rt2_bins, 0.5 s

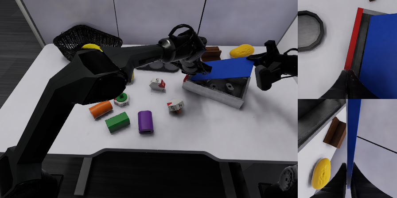R 423 -318 144, 79 44 -43, 22 44 87, 4. L 432 -114 71, 51 -13 -85, -26 -96 -1, 0. Camera -93 16 536, 63 4 -77, 5 -100 -1

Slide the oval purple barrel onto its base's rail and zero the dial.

0 138 117 151 115 124 113 255 87 150 126 128 148 146 255
